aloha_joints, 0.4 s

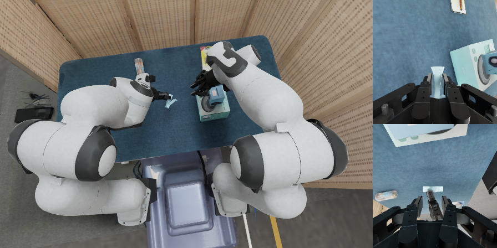R joints -23 -5 24 -140 54 121 16, 453 -103 234, -2 67 -74, -99 6 8, 34. L joints -1 6 -18 -143 -76 152 14, 466 42 138, 17 -57 -80, -21 -82 54, 17. Camera 20 -35 1074, 30 -2 -95, -8 -100 -1
[-0.020, 0.112, -0.306, -2.500, -1.320, 2.651, 0.245, 0.20, -0.398, -0.085, 0.424, -2.446, 0.948, 2.110, 0.284, 0.40]

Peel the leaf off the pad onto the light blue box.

[-0.004, 0.070, -0.294, -2.507, -1.328, 2.592, 0.158, 0.00, -0.325, -0.092, 0.494, -2.493, 1.075, 2.227, 0.426, 0.39]
